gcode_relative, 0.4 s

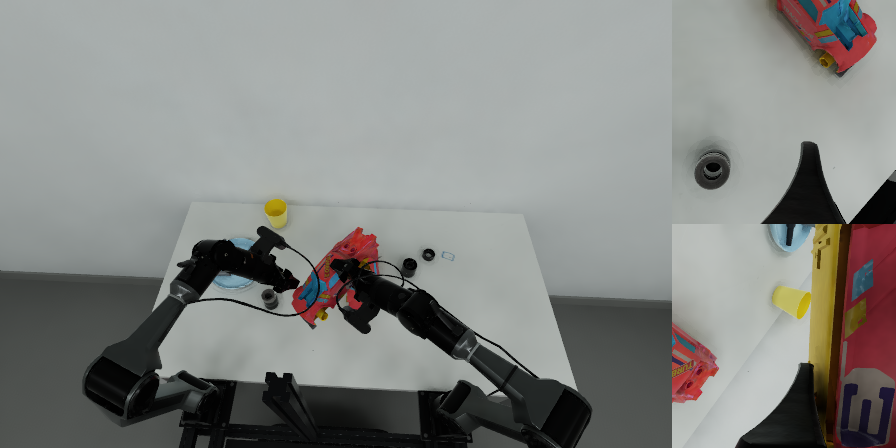R 241 -34 290, 60 65 -47, 10 53 84, 64. L 249 106 238, 21 -50 -84, -60 -74 29, 57. Camera -134 -39 1023, 57 3 -82, 5 -100 -1

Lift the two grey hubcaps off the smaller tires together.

T1 G91 G1 X0.0 Y0.3 Z-0.2 A0.0 B0.0 C0.0 S50.4
T2 G91 G1 X7.9 Y23.5 Z-36.8 A6.8 B1.4 C2.5 S55.7
